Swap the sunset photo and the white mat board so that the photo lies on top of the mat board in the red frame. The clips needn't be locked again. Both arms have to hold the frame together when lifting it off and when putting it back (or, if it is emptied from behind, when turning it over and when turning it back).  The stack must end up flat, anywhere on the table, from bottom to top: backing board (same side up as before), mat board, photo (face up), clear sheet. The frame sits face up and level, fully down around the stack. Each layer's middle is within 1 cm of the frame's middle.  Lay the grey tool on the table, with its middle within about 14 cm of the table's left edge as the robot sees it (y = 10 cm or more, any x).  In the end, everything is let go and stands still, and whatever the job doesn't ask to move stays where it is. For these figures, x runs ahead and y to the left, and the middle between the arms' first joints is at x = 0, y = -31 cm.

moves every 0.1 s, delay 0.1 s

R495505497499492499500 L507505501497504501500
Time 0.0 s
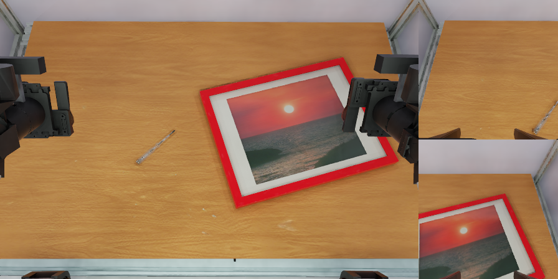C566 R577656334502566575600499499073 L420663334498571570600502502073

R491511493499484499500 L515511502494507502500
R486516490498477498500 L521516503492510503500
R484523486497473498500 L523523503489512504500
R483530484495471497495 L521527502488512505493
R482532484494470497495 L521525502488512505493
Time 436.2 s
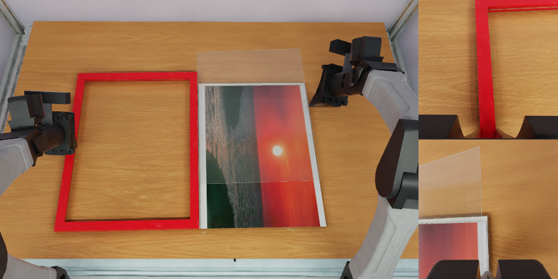C566 R570709369470585543594534498000 L411710339503583555600500495019

R514514504498502492500
R514511504499502492500
R514510504499502492500
R514509504499502492500
R514509504499502492500
R514509504499502492500
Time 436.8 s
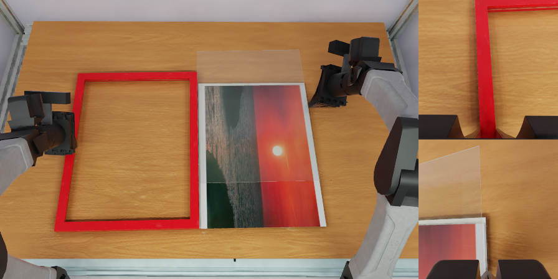C566 R570710370470586542594534498000 L411710339503583555600500495019

R514509502499502492500
R514507501499502493500
R514507500499502493500
R513507499499502494500
R511506498499502495500
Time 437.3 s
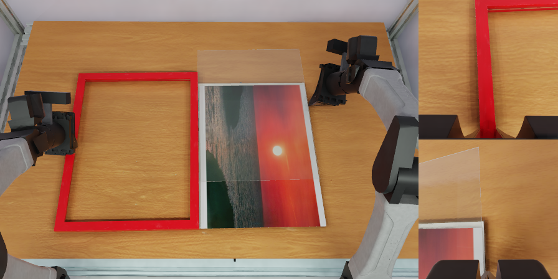C566 R571711371473586542595531498000 L412710339503583555600499495019

R510504498499501496500 L498500500
R508503498 L498500500
R506502498 L498500500
R504501498 L498500500
R503501498 L498500500
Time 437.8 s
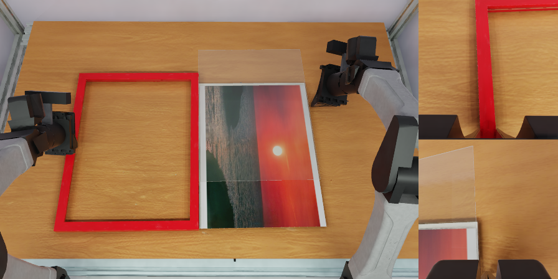C566 R573712371476588542596527497000 L412710339504583555600499495019

R502501498
R501501498
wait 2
R502485499
R504469499
R500454502
R497444506507500500500
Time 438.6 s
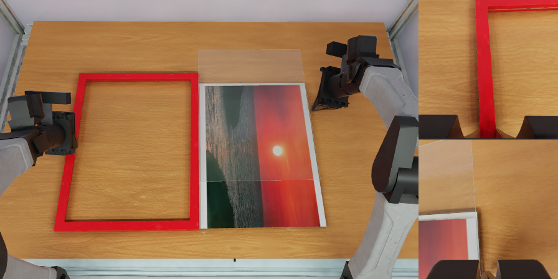C566 R573710368476590536596527496000 L412710339504583555600499495019

R483453499507500497500
R470460496509499494500
R463467494508499493500
R457478487505499493500
R459487484503501493500
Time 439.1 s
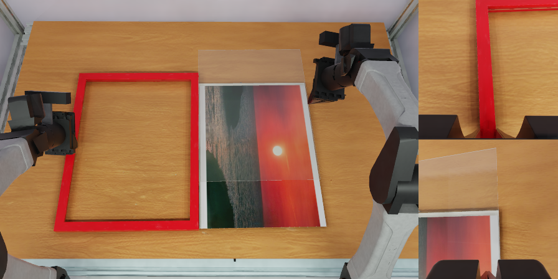C566 R564700366480590538598522500000 L412710339503583555600499495019

R465490484503503493500
R464487485504503492500
R463484485504503492500
R465483486505503493500
R465485485505503493500
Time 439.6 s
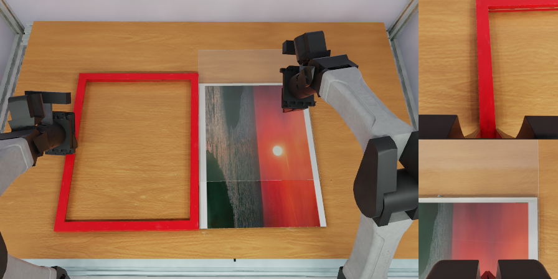C566 R548701360488592537599511504000 L412710339503583555600499495019

R465487483504503492500
R467488483504503493500
R473496487504503495500
R481502492504504497500
R490506495503505498500
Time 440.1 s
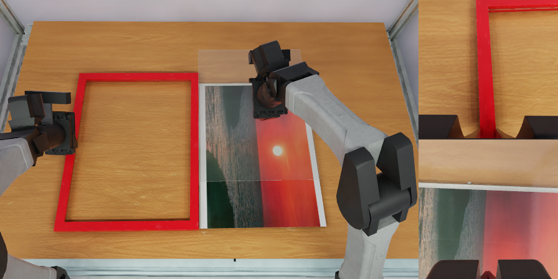C566 R534701355497592538600501506000 L412710339503583555600499495019

R495511496502504499500
R497513496501503500500
R498515495
R497515495
R497514495
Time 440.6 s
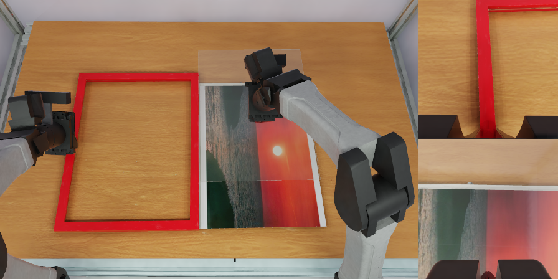C566 R533705355499591541600500503000 L412710339503583555600499495019

R497512494
R497512494
R497513495
R497515495
R497513494
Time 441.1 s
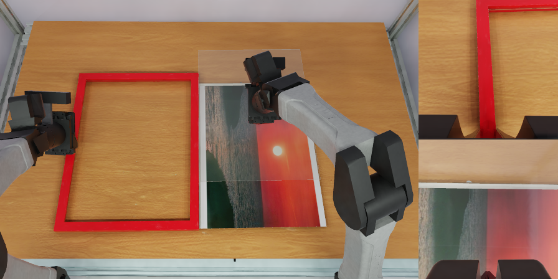C566 R533707355499591542600500503000 L412710339503583555600499495019

R497510494
R497506495
R497505495
R497505495
R497505495
